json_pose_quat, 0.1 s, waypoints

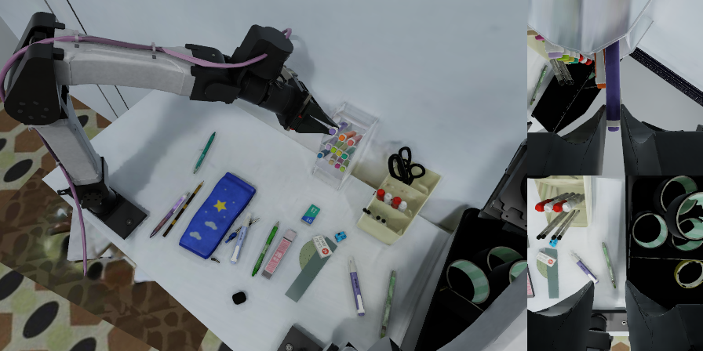R 283 -353 317, 49 -1 -87, 1 -100 2, 30. L 350 -69 231, 49 -70 -51, 58 -17 80, 12. Camera -36 -187 717, 40 28 -87, 58 -82 0
{"right": {"position": [0.283, -0.353, 0.317], "rotation": [0.007, 0.967, 0.008, 0.253], "gripper": 0.030}, "left": {"position": [0.350, -0.069, 0.231], "rotation": [0.492, 0.763, 0.416, 0.056], "gripper": 0.012}}

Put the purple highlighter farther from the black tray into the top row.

{"right": {"position": [0.283, -0.353, 0.318], "rotation": [0.006, 0.967, 0.010, 0.254]}, "left": {"position": [0.347, -0.072, 0.218], "rotation": [0.481, 0.774, 0.409, 0.049], "gripper": 0.000}}
